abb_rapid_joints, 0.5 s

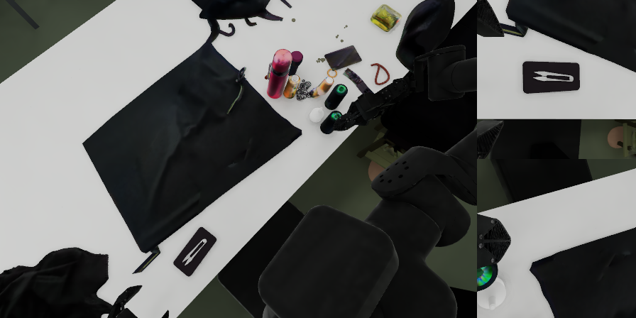R joints -19 -112 83 -100 -38 -33 27, 200 -466 124, 22 48 -85, 93 -37 3, 0. L joints 6 119 -47 -120 39 -18 -26, 229 338 153, 6 -53 -85, -99 -12 1, 100. Camera 195 31 994, 18 -18 -97, -71 -71 0
T_ROB_R: MoveAbsJ [-19.1,-112.4,83.5,-100.3,-37.6,-32.9,27.0], vmax, fine, tool0;
T_ROB_R: g_MoveTo 0.0;
T_ROB_L: MoveAbsJ [5.7,119.5,-46.8,-120.3,38.8,-18.0,-26.2], vmax, fine, tool0;
T_ROB_L: g_MoveTo 100.4;

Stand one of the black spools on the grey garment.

T_ROB_L: MoveAbsJ [2.6,114.8,-51.5,-115.0,44.2,-37.8,-34.8], vmax, fine, tool0;
T_ROB_L: g_MoveTo 100.1;
